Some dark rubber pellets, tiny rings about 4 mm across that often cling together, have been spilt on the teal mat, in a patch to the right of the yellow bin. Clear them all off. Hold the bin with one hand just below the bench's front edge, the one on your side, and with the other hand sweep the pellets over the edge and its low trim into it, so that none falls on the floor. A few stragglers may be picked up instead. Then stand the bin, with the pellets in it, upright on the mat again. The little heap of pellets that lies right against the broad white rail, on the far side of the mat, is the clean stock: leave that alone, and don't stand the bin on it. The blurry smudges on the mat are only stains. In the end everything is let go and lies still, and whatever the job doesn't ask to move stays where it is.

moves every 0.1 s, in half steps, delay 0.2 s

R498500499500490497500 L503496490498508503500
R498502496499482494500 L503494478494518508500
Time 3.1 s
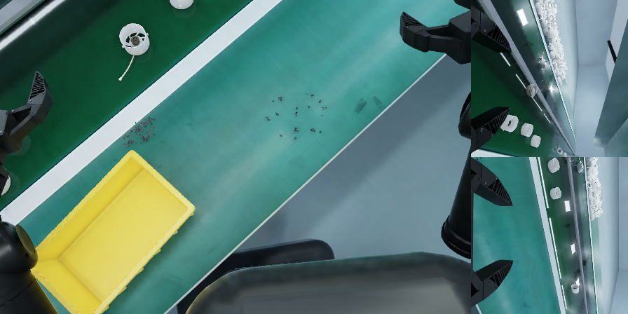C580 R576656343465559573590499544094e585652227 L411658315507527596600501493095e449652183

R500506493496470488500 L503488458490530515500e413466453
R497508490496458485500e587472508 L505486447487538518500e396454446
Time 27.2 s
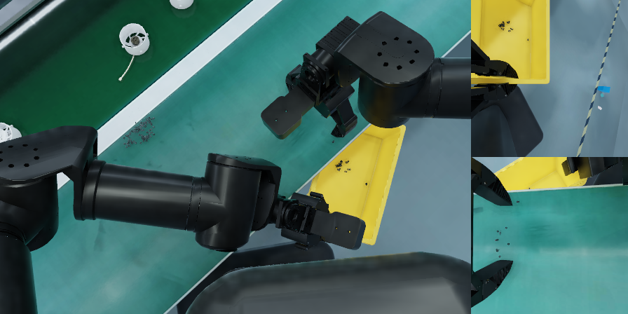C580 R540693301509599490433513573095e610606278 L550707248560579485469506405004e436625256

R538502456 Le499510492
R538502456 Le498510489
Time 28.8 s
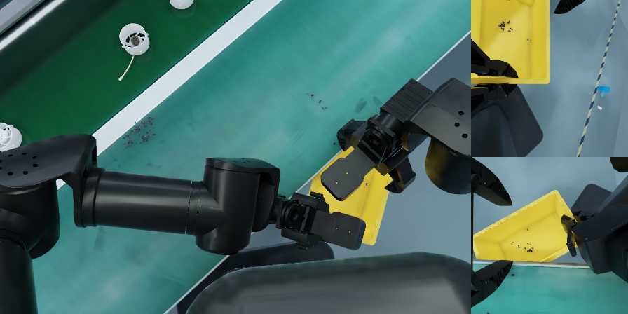C580 R563692276513598484434520572095e629600263 L550707247560579485469506405004e435628254

R441468583507500507500e463510538 L507500505
R418490613508500506500 L510500510
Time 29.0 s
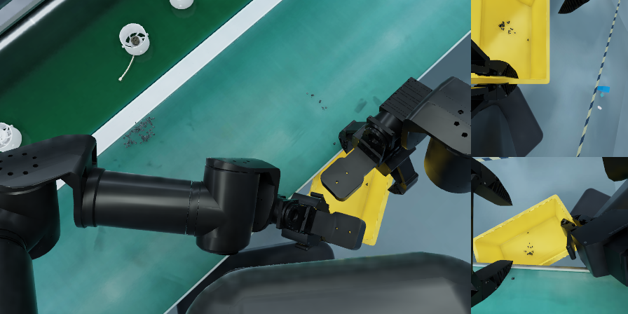C580 R563690277514597483434522572095e628600264 L550707247560579485469506405004e435628254

R410502625508502506500 L517500514
R412500624508500506500 L518498515
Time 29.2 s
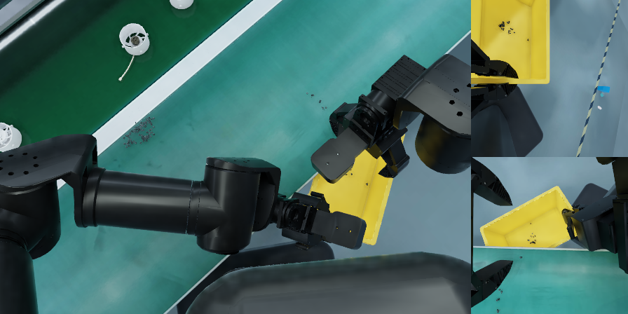C580 R556687285512598485433519572095e624601268 L550707248560579485469506405004e436628254

R440516592507502505500 L513498509
R464532558 L506498502
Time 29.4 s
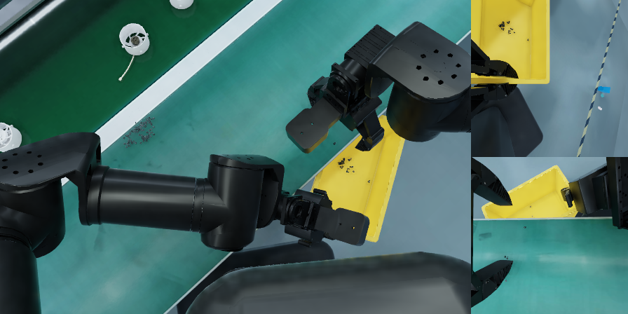C580 R547688297510599487433517572095e616603274 L552707249560579485469506405004e437628254

R488526521 Le500508493
R497508505 Le500508493
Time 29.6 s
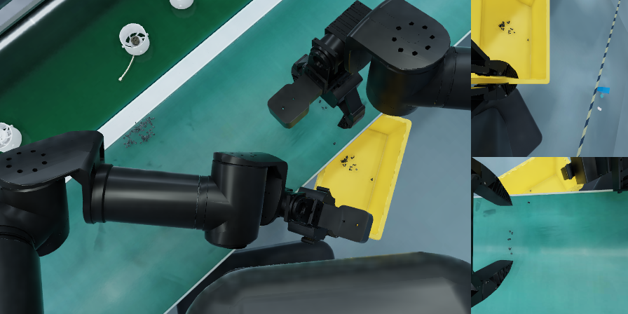C580 R541690306509599489433514573095e610605278 L553707250560579485469506405004e438628254

hold
hold
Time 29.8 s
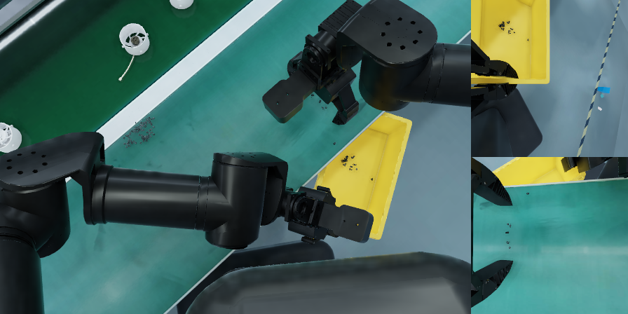C580 R540692308509599489433514573095e608606279 L553707250560579485469506405004e438629254

hold
hold
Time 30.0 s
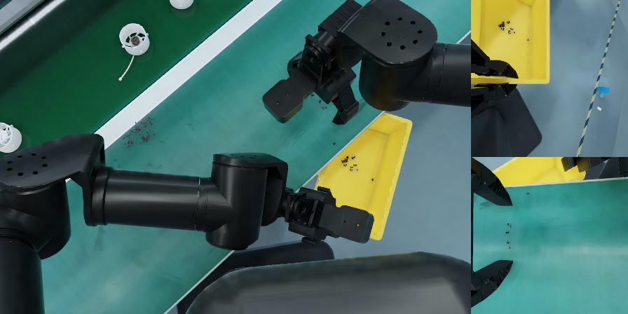C580 R540692308509599489433514573095e608606279 L553707250560579485469506405004e438629254

R506484487 L489500492
R512468472 L477500481
R529474438 L469502471
R542488410 L467502467
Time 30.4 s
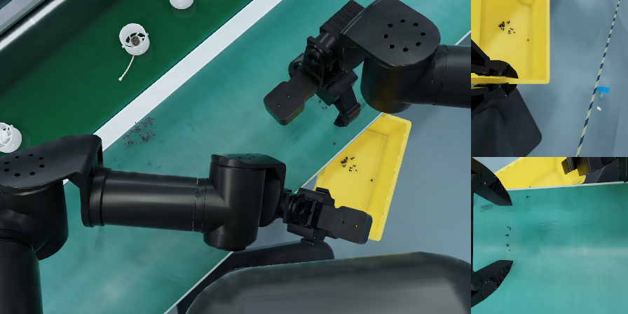C580 R541690305509599489433514573095e610605278 L552707249560579485469506405004e436629253

R549500393 L481502479
R547500396 L494502491
